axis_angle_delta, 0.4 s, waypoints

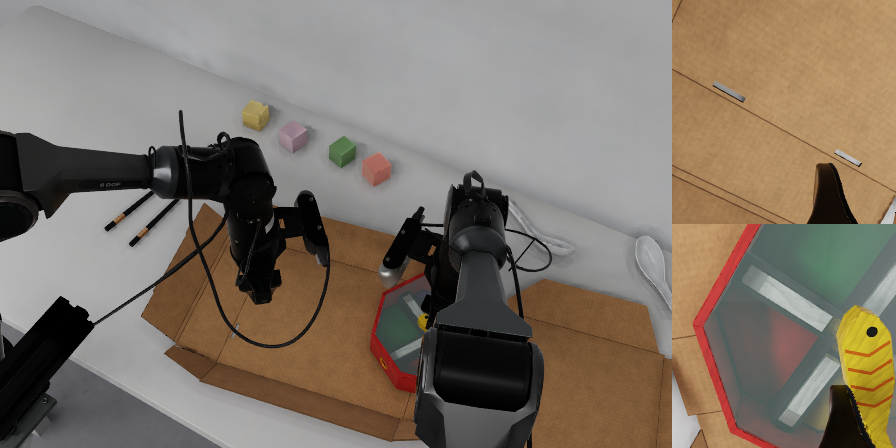R 344 -180 94, 3 3 -100, 100 2 3, 43. L 261 59 107, 1 0 -100, -77 -63 0, 45. Camera -201 -297 984, 54 28 -79, 46 -89 0

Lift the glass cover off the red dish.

right position: -0.1 0.3 -1.8; rotation: -0.16 0.12 0.98 10.0; gripper: 4.4
left position: 0.0 0.0 0.0; gripper: 4.6
